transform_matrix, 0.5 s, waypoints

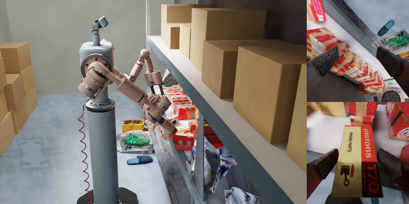R 489 -59 40, 72 17 -68, 23 -97 0, 82. L 429 406 161, 29 -3 -96, -64 74 -21, 82. Camera 85 -1768 893, 13 93 -34, 99 -14 0
right matrix: 0.657 0.230 0.718 0.489 0.159 -0.973 0.167 -0.059 0.737 0.005 -0.676 0.040; gripper: 0.082
left matrix: -0.718 -0.635 0.285 0.429 -0.669 0.742 -0.031 0.406 -0.192 -0.213 -0.958 0.161; gripper: 0.082

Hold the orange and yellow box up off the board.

right matrix: 0.658 0.238 0.715 0.489 0.163 -0.971 0.174 -0.057 0.736 0.002 -0.677 0.038; gripper: 0.018
left matrix: -0.718 -0.635 0.285 0.429 -0.669 0.743 -0.032 0.406 -0.192 -0.214 -0.958 0.161
